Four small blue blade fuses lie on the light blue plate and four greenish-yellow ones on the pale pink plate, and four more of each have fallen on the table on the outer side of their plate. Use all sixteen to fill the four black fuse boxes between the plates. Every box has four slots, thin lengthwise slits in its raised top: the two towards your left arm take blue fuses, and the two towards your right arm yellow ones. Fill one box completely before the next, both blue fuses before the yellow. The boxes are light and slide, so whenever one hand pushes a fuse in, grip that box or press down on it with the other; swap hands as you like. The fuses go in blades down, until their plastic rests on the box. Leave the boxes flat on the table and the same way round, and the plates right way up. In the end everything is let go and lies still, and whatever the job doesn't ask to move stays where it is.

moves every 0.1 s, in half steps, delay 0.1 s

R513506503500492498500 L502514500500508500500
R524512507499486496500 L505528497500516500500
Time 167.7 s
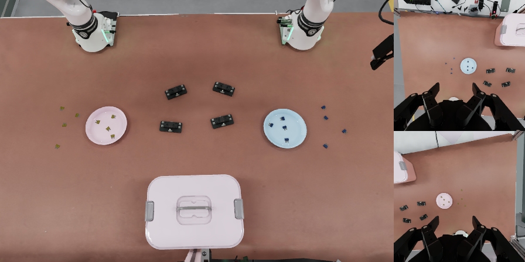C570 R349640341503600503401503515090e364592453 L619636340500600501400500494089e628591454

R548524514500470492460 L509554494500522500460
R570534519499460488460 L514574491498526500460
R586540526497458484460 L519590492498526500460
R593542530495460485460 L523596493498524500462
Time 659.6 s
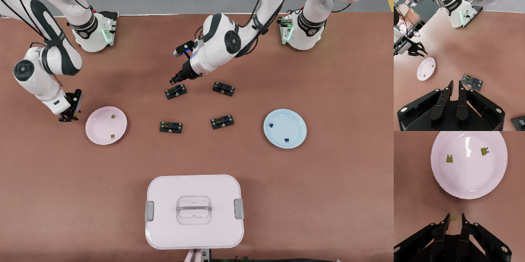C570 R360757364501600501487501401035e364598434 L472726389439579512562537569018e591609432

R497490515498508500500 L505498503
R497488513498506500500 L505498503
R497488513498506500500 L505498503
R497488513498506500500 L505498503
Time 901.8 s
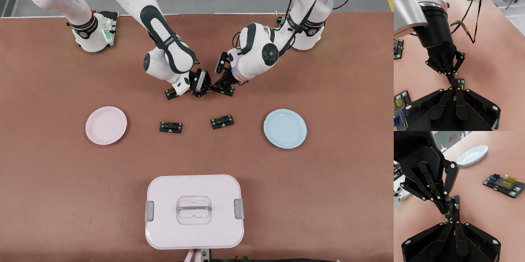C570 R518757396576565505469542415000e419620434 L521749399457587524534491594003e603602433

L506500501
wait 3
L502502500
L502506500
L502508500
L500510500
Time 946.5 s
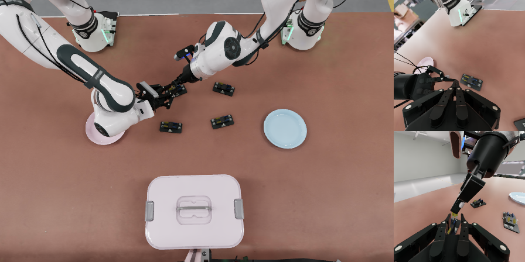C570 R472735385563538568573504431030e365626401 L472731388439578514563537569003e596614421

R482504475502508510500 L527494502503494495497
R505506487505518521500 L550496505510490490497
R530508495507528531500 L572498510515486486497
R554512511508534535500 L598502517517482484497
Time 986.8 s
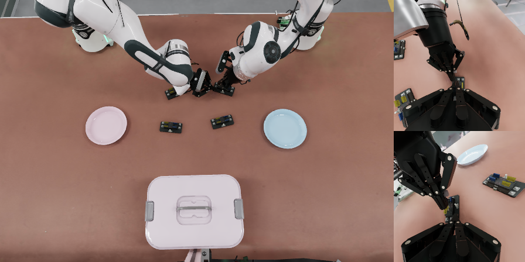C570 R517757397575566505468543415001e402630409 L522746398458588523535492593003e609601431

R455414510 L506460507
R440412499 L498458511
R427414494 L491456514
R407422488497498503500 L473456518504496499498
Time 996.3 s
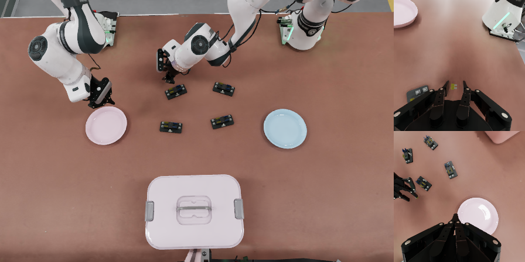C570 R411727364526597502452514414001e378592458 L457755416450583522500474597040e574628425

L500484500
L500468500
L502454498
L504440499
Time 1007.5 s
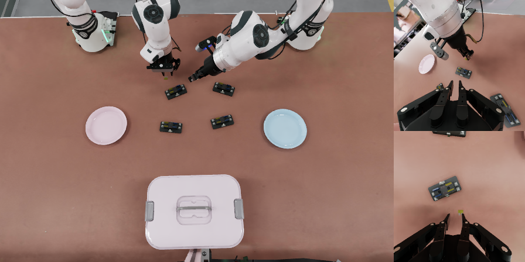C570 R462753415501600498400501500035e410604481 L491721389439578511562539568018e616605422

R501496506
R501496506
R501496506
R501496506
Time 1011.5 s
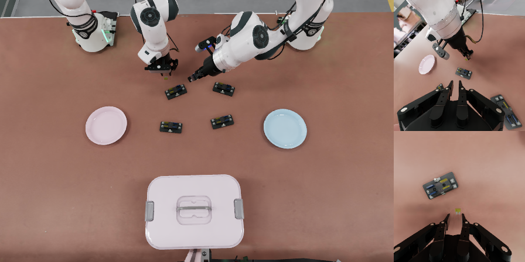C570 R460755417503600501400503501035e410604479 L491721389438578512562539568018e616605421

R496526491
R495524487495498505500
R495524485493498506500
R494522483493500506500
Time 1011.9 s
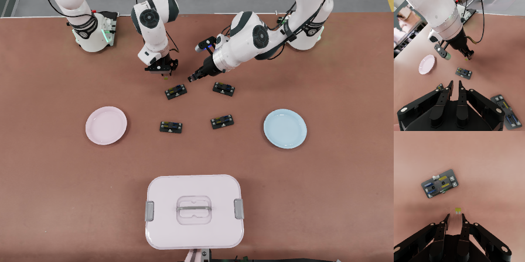C570 R460757418504600502400504501035e411604478 L491721389438578512562539568018e616605421

R494520483493500506500
R494520481493498506500
R496518480493498506500
R496518480493498506500
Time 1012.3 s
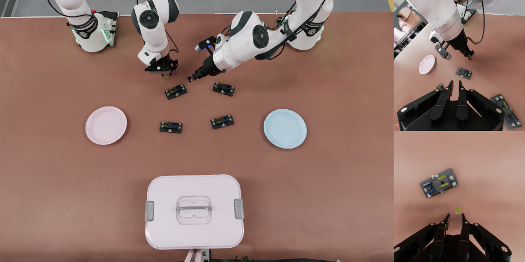C570 R460758419504600502400504501035e411605478 L491721389438578511562539568018e616605422

R496518480494498508500
R496518482494498508500
R496518482494498508500
R498518482493498506500
R498518480493498506500
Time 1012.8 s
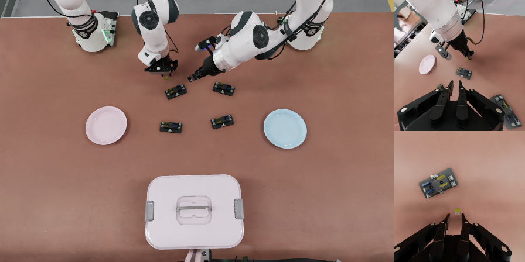C570 R460759419504600502400504501035e412605478 L491721389438578511562539568018e616605422

R498518480493498506500
R498516480493498506500
R498516480493498506500
R500514482493498506500
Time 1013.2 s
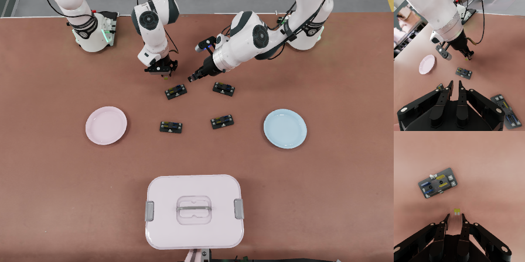C570 R459759419504600502400504501035e412605478 L491721389438578511562539568018e616605422

R500514482494500508500
R500514482494500508500
R500514482494500508500
R500514482494500508500
R500514482493500506500
R498514482493500506500
R495514487495500505500
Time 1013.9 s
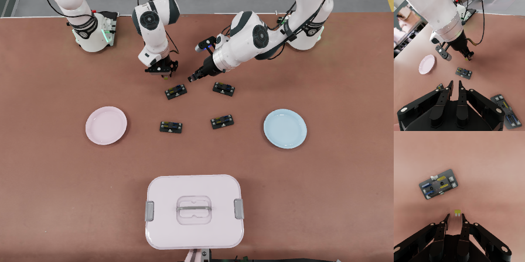C570 R460759417504600501400504500035e413606479 L491721389438578511562539568018e616605422

R496512491497500505500
R497510495
R497508495
R497506495
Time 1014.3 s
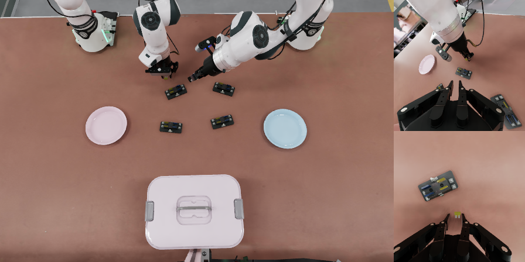C570 R460760417503600500400503500035e414607479 L491721389438578511562539568018e616605422

R495506495
R495506495
R495508495
R495508495
R495506495
R495508495
R495508495
R495508495
R500496498
R506486499
R499482496
R492480494
R487484497
R485488499499498506500
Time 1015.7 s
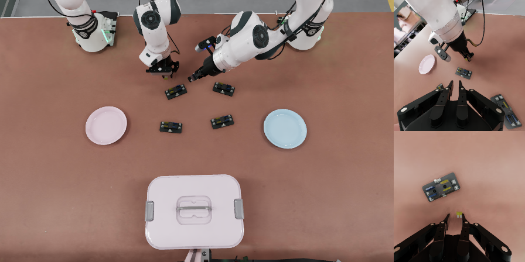C570 R461758416504600500400504500035e414607480 L491721389438578511562539568018e616605422

R484492503499498506500
R485496505499498506500
R485500505499500506500
R485502505499500506500
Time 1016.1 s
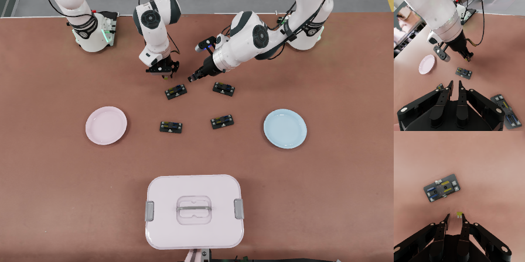C570 R461757416504600499400504500035e413607481 L491721389438578511562539568018e616605422

R484504503499500506500
R484506503499500506500
R484508503499500506500
R484512503499500506500
R484512503499500506500
R484514502
R485514497
R485512497
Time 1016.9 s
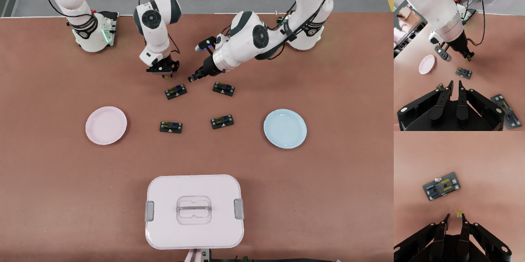C570 R461758417503600500400503499035e414607481 L491721389438578511562539568018e616605422

R487512495
R489510496
R491510496
R493510495
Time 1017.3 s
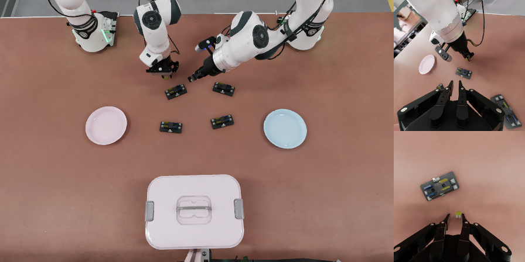C570 R460759417502600500400502499035e414607481 L491721389438578511562539568018e616605422

R493510495
R493510495
R495510495
R494510493
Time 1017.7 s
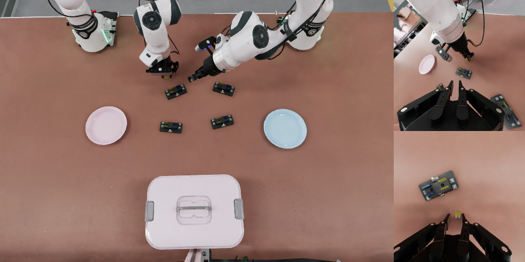C570 R460760417502600500400502499035e415607481 L491721389438578511562539568018e616605422

R496508493
R496506493
R498504492
R498504492
R498504492
R496504493
R496504493
R496504493
R496504493
R496504493
R496504493
R499504494
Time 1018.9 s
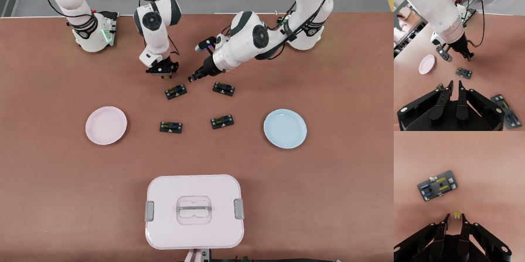C570 R459760417501600500400501500035e415608481 L491721389438578511562539568018e616605422

R501502496
hold
hold
hold
R500500498500500500465
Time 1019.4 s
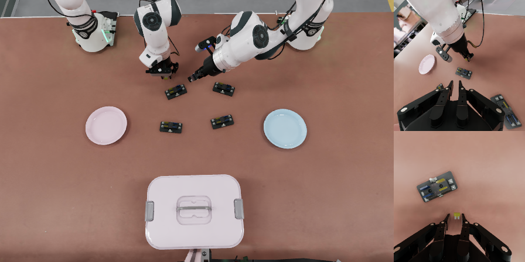C570 R459761416501600499400501500035e415608481 L491721389438578511562539568018e616605422

R500498498500500500465
R500496498500500500466
R498494502500498500483
R499494504500498500484
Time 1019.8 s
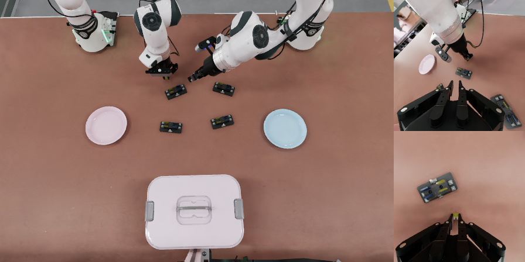C570 R459760416501600499400501500017e415608481 L491721389438578511562539568018e616605422

R499494504500498500484
R501490504
R505488505
R505480505503488497490
R503474503507478494490
R499464504512464489490 L500502500
R498454509517456484490 L498502500
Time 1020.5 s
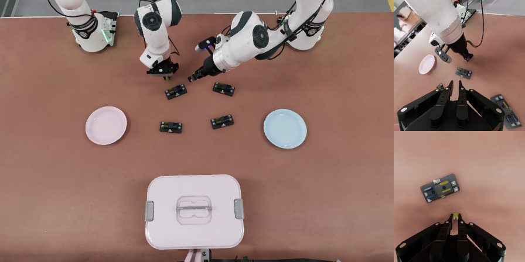C570 R460759414503600499400502492017e415607480 L491721389438578511562539568018e616605422

R499446513522452479490 L494502499
R500438518525450474490 L492504500
R500434520526448472490 L487504499
R497434521526448470490 L483502498
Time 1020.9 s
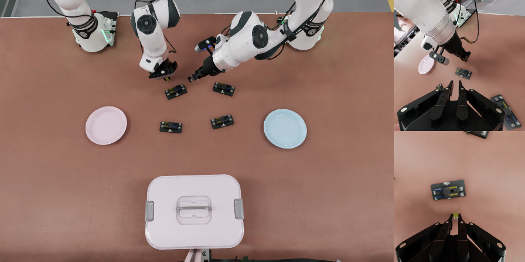C570 R461756412508600504405509472017e412605475 L491721389439578512562538568018e615605422

R495436522526446470490 L478502495
R492438520524446470490 L476500493
R493440516520446469490 L474500492
R495442513517448467490 L472502492
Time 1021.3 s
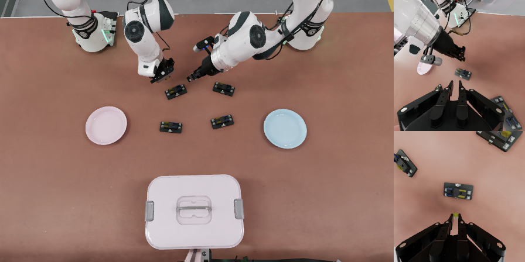C570 R461749410518597515417524450017e404600467 L490722390439578512562538569018e614605422

R500442508515448466490 L472502492500502502500
R503444503515448466490 L472504492
R506444499514450464490 L472506492
R508446492512450462490 L472508492
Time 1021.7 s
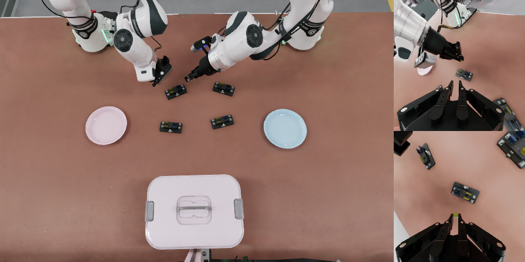C570 R461744408526593527439538430017e399598461 L487722390439579511562538569018e612606422

R512448489511454459490 L470510494
R513452485509454459490 L468510495
R513458483507456457490 L466512495
R511464477505456460490 L466514495
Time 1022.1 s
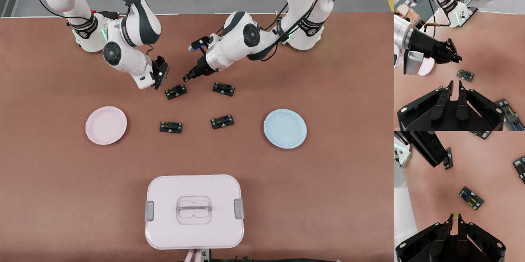C570 R462738404537585538466550420017e399598457 L485722390440579511562538568018e610606422

R511474475501456461490 L466516495
R510482471499458461490 L466516495
R511488469499458461490 L466516495
R511488469498458462490 L466518495
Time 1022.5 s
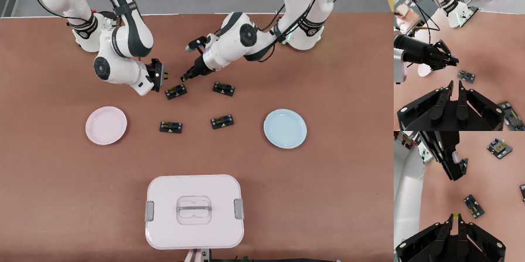C570 R463734400545577546494554416017e402601452 L483722390440579511562538568018e608607422

R513490464497460460490 L466518495
R513488464497462458490 L466518493
R514488464496462456490 L466518493
R514488462496464456490 L466518493
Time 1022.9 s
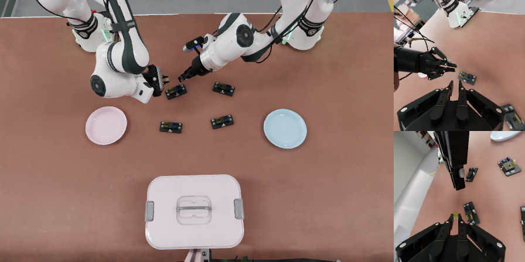C570 R465734395550569552518550416017e408606447 L481723390440579511562538568018e607608422

R516488462494466454490 L466520495
R518488461494466454490 L466520495
R519488465494468454490 L466522495
R520486469494472456490 L468522493
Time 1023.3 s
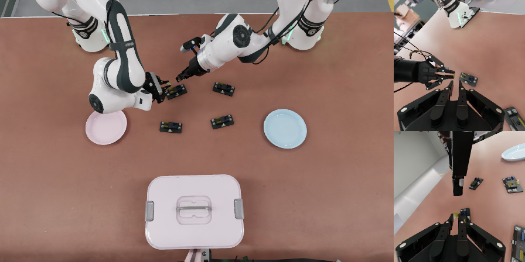C570 R467734389556558559546539420017e414614438 L478723390440579511562538568018e605609421

R517486474496478464490 L472522492
R516484482495480466490 L474520494
R520482487495480466490 L476520493
R521478491495480466490 L476520493
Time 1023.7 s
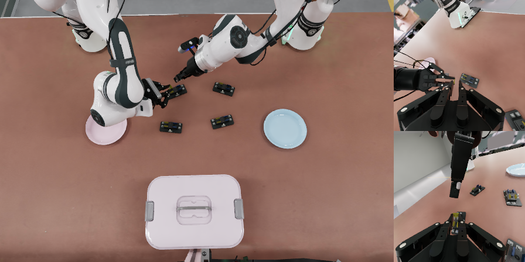C570 R469736386559550563559527424017e416620431 L476724390439579511562538568018e603610421

R520476496493480461490 L476520493
R516476498492478455490 L476520495
R510476500493482459490 L478520495
R506476499494486464490 L480520494
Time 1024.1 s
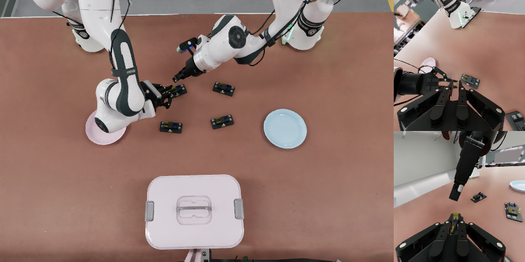C570 R472737387561542567570511430017e417625427 L475724390439579511562538568018e603610420

R505472497497492478490 L482520494
R505468497499494486490 L484520493
R505464497500496492490 L484520493
R503462497501496494490 L486520493
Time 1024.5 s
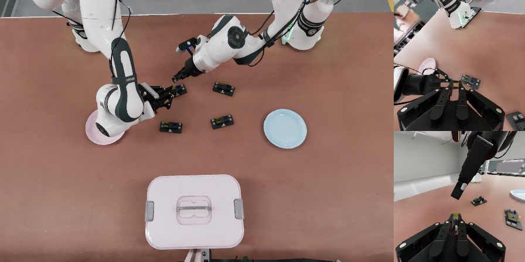C570 R472738387562538568573505431017e418627424 L474724390439579512562538568018e602611420

R502464498 L488516494
R502466498 L491510498
R500466498 L494506499
R500468498 L496504499
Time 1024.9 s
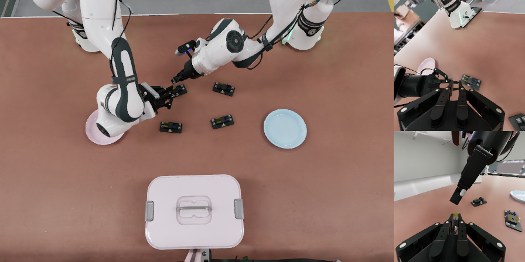C570 R472737387562538569573504432017e418627424 L473726389439578513562538568018e602613418

R500468498 L496502499
R500468498 L496502499
R500468498 L496504499
R500468498 L496504499
R497470497 L496504501
R497476497 L496504501
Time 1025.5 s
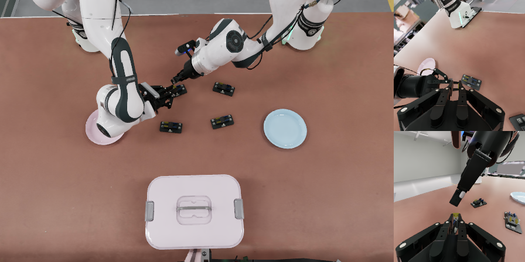C570 R473736386562536569574503432017e418627424 L473726389439578513563538568018e602613418

R496482499 L498504500
R497486503 L498504498
R497488505 L498504498
R497488505 L498504498
R497488503 L498504498
R497488503 L498504498
R497490503 L498504498
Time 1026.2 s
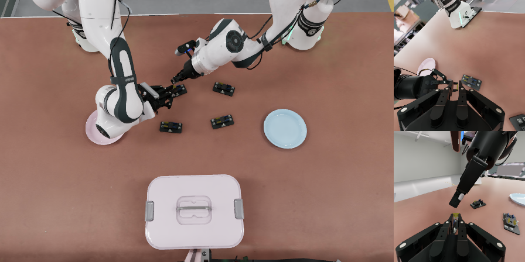C570 R473735386562536570574503433017e417627424 L473726389439578512563538568018e602613417

R497490503
R497490505
R497490505
R497490505
